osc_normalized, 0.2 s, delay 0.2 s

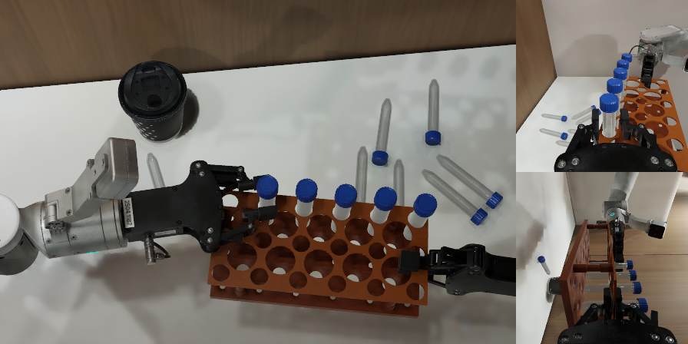R 437 -141 222, 24 97 0, -1 0 100, 4. L 511 5 248, 7 -100 -2, -100 -7 -2, 25. Camera 208 35 970, 42 -4 -91, -10 -100 0

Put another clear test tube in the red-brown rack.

[0.000, 0.000, 0.000, 0.000, 0.000, 0.000, 1.00, -0.008, 0.112, 0.013, 0.157, -0.121, -0.100, 0.24]
